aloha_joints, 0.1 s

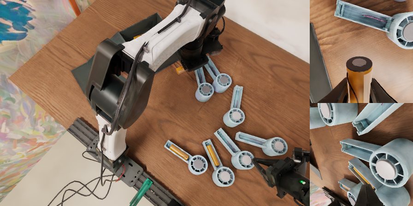R joints 10 79 44 -33 -40 35, 258 -99 107, 18 67 -72, -22 -69 -69, 0. L joints -3 109 95 -70 2 26, 385 235 135, 10 -4 -99, -46 -89 -1, 20. Camera 57 118 704, 26 21 -94, 61 -79 -1
[-0.050, 1.904, 1.664, -1.223, 0.039, 0.456, 0.21, 0.181, 1.374, 0.762, -0.568, -0.698, 0.604, 0.00]

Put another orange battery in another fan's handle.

[-0.217, 1.756, 1.505, -1.140, 0.155, 0.749, 0.08, 0.181, 1.374, 0.762, -0.568, -0.698, 0.604, 0.00]
